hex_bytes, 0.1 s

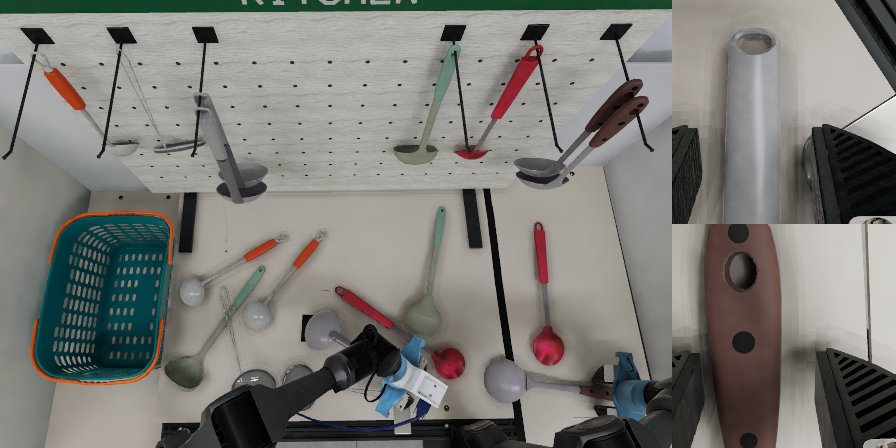R 579 1000 -46, 2 100 -1, -13 -1 -99, 43. L 177 1000 -31, 41 87 -27, -52 -1 -85, 41. Camera 1021, 1 95 32, 100 -1 0

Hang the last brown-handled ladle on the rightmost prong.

7FD8017FA80080080089D8008027FA8008008008E9
